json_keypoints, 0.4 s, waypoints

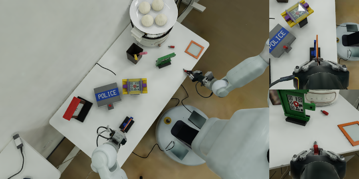R 323 -332 14, 69 -18 -71, -25 -97 0, 14. L 442 263 224, 1 -32 -95, -100 -3 0, 5. Camera 434 161 1176, 10 -13 -99, -80 -60 0
{"right": {"points": [241.1, -310.8, 98.5, 327.7, -315.7, 13.9, 319.2, -348.6, 13.9]}, "left": {"points": [441.1, 301.9, 337.1, 429.8, 262.7, 223.6, 454.4, 263.4, 223.5]}}

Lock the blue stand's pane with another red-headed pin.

{"right": {"points": [241.2, -310.7, 98.6, 326.0, -322.4, 13.9, 321.0, -341.8, 13.9]}, "left": {"points": [440.8, 301.8, 323.6, 431.4, 262.6, 210.1, 451.4, 263.1, 210.0]}}
